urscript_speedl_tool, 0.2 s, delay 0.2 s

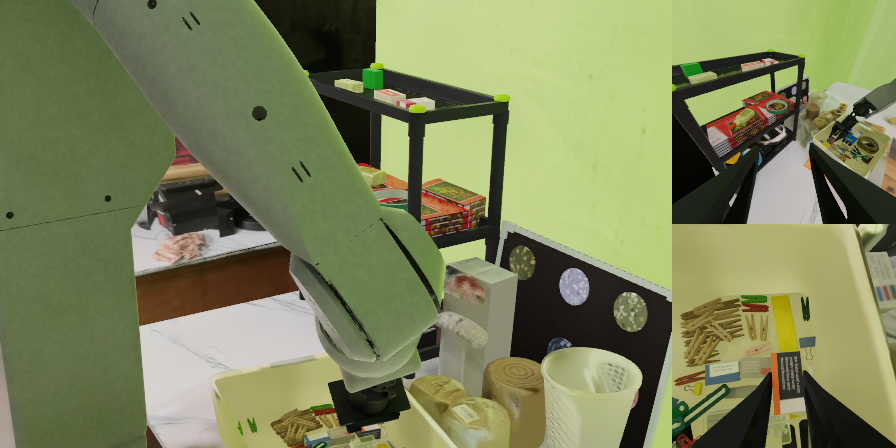R 42 700 1100, -4 81 58, 96 -12 24, 31. L -224 291 1472, 94 21 -27, -27 -1 -96, 51. Camera 743, 0 34 94, 100 0 0

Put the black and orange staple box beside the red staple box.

speedl(in_tool([0.044, -0.007, -0.075, 0.00, 0.01, 0.00]), a=5) # right
rq_move(198) # right
speedl(in_tool([0.000, 0.000, 0.000, 0.00, 0.00, 0.00]), a=5) # left
rq_move(109) # left
